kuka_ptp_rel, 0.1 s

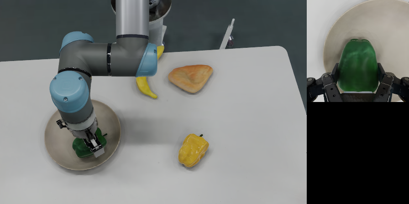R joints 101 -116 -92 -61 90 56, 647 -13 47, 0 0 -100, -71 -70 0, 69. Camera 962 214 970, -45 -7 -89, -18 98 1

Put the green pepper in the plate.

PTP_REL {A1 0.00, A2 0.57, A3 0.61, A4 -1.22, A5 0.00, A6 0.00}
GRIP(79.0)
